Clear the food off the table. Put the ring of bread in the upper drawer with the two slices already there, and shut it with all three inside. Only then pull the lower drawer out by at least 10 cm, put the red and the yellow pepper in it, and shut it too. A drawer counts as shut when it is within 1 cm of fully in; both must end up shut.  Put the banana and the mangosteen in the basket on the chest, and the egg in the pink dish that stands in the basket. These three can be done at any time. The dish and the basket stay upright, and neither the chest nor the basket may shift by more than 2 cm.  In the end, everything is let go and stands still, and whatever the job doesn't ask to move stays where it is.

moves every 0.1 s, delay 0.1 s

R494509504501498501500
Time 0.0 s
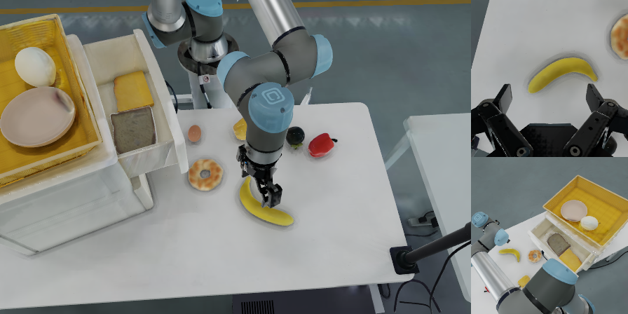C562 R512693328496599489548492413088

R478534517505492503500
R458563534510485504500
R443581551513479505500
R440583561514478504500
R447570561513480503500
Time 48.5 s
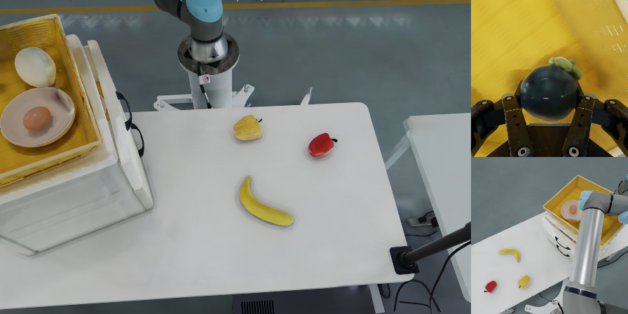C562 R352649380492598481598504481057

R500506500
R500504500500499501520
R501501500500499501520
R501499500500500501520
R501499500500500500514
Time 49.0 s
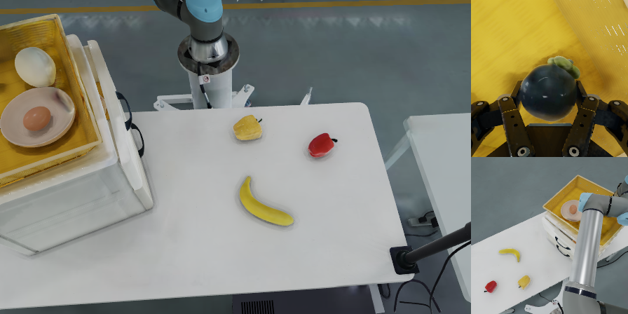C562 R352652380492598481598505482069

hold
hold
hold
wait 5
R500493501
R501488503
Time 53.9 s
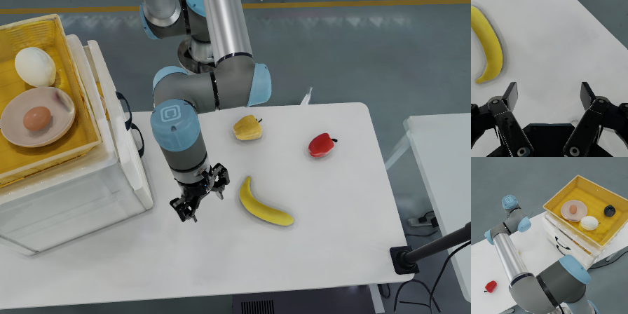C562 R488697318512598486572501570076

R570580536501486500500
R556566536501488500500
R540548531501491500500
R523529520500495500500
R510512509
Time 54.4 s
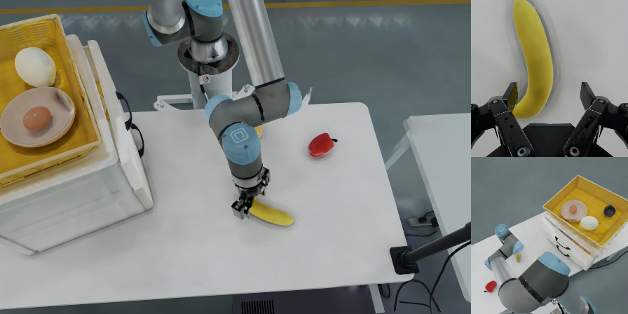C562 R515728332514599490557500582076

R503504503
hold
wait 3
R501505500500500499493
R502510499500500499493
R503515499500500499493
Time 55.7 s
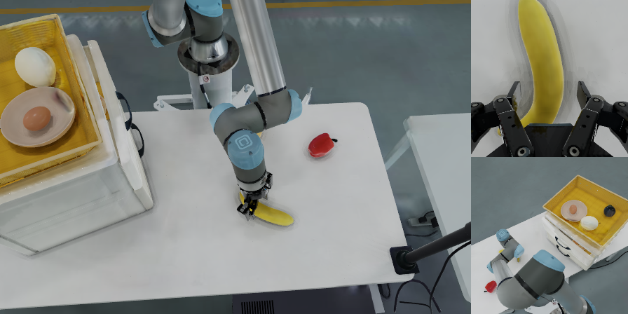C562 R517737333515598490556500583069

R502508500
R501506500
R501506500
R501505500500500500460
R501502500500500500460
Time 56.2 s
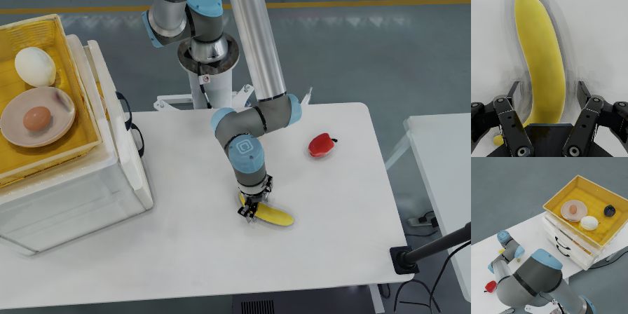C562 R518741333515598490556500583069

R500500500500500500460
R500500500500500500460
R500500500500500500460
R500500500500500500461
R500500500500500500462
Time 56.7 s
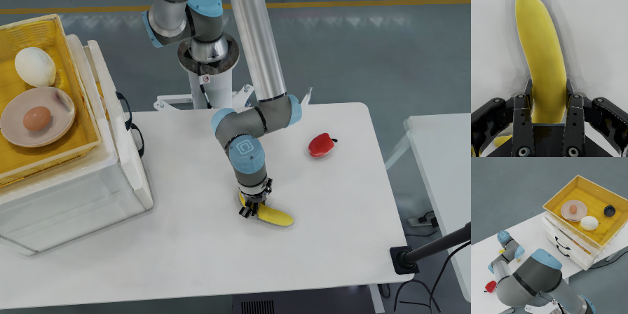C562 R518741333515598490556500583038

R500500500500500500462
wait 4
R499494500
R499488500
R499483500
R499481500
R498481500
R499485500
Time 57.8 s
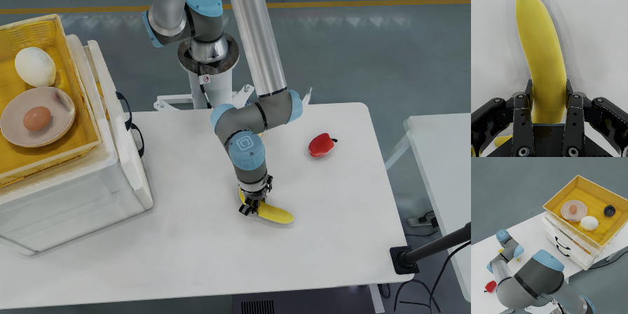C562 R518736333515598490556500583038

R499491499
R500496499
R500497499
R500498499
R500498499
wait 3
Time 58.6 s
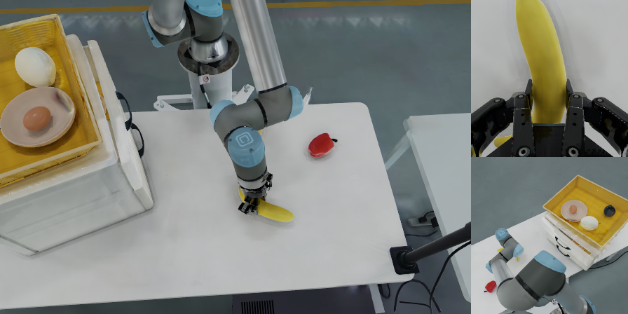C562 R518733333515598490556500583038

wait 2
R495491497
R479468488498504500490
R455435478496508500490
R429403474494512500490
R408377480494515500490
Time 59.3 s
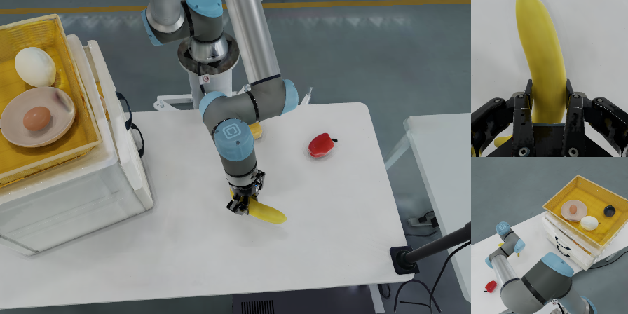C562 R507718328514598486561502579038

R436416491496510500490
R429408502495511501490
R414392518494513501490
R425403516494512501490
R430410530495511501490
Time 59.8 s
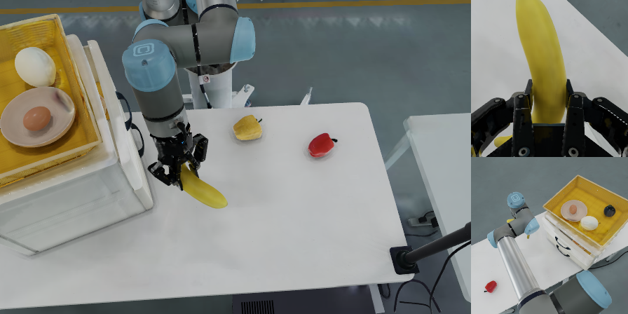C562 R469668328509596475576509564038

R428408543496512502490
R437418538496510502490
R452435539496508501490
R460447539497507501490
R460445540497507501490
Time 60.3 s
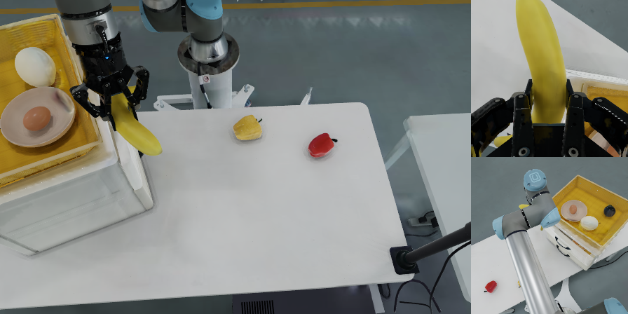C562 R443634344503595468585515551038

R484478518499503501490
R497496503
hold
hold
hold
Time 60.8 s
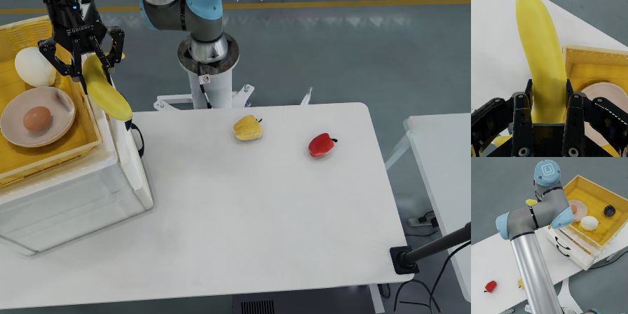C562 R436624352501594466587516547038

R487502494
R450506481
R399514469501500500490
R356524469
R398520483
R394525495
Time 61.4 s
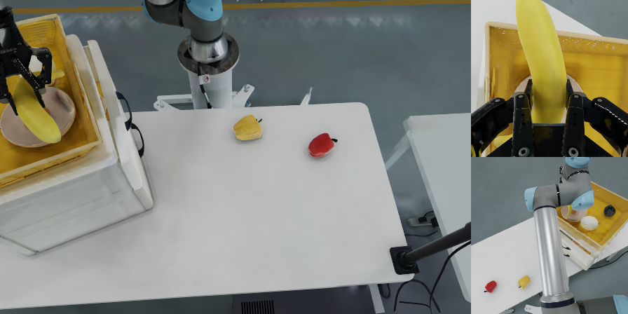C562 R400629342501594467587516547038

R395527504
R390529508
R450516506
R487505502
hold
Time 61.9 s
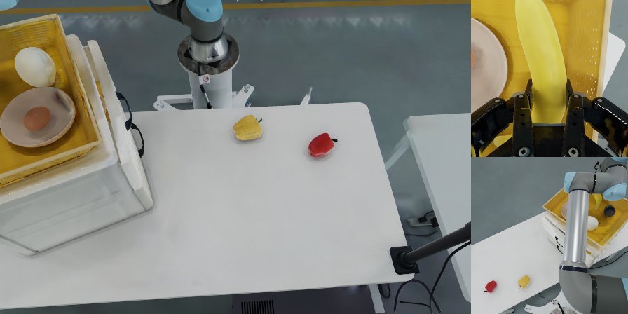C562 R363638344501594467587516547038

hold
R500502500
R500502500
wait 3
R500507500499500500490
R500512499
R500515500
R500513500
R500514500
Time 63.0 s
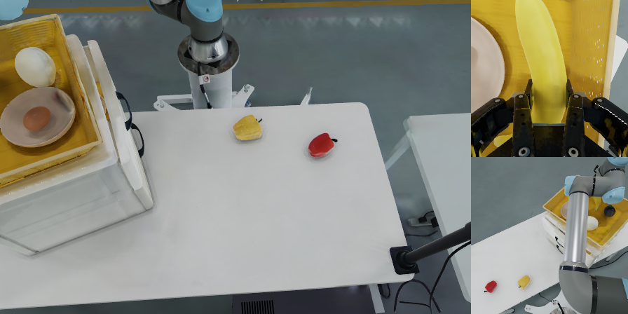C562 R363643344501594466587516547038

R500508500
R500505500
R501503501
R501504501
R501504501
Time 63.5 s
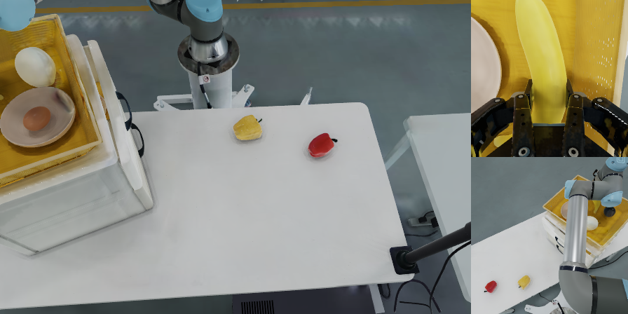C562 R363648344501594466587516547038

R500501500499500500520
R500499500499500500520
R500497500499500500520
R500498500500500501514
R500498500
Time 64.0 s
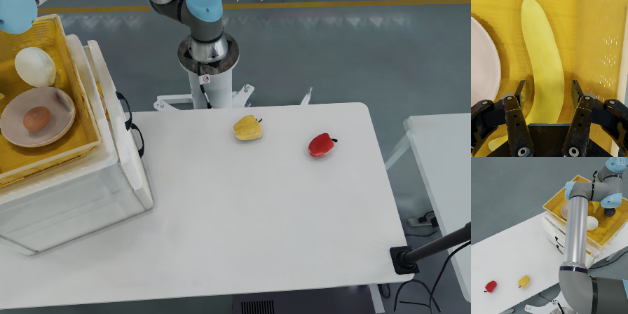C562 R363649344501594466587516547057

hold
hold
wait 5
R500494502
R500489504
R500484506
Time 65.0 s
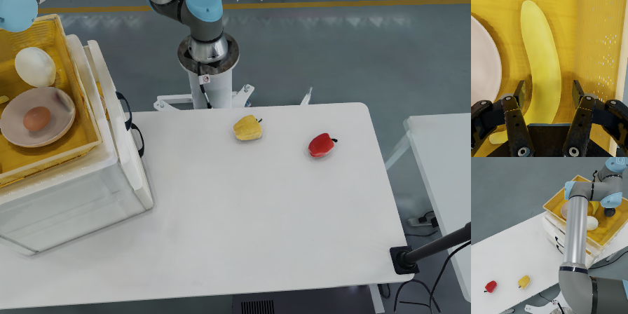C562 R363647344500594466587517547058

R499485507
R499490504
R499490504
R500488504
R500485506
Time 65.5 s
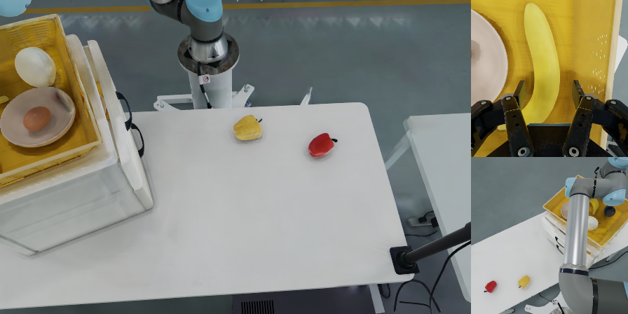C562 R363641346500594466587517547058

R499485506
R499490505
R499496502
hold
hold
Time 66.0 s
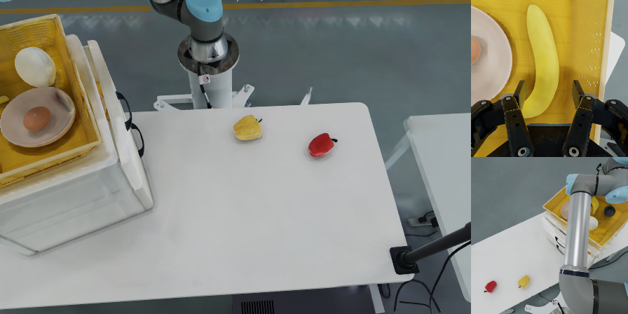C562 R363637348500594466587517547058

hold
R507500499
R528498496
R559494493501500499500
R588491494
R610492501502500500500
R623495512
R628499524
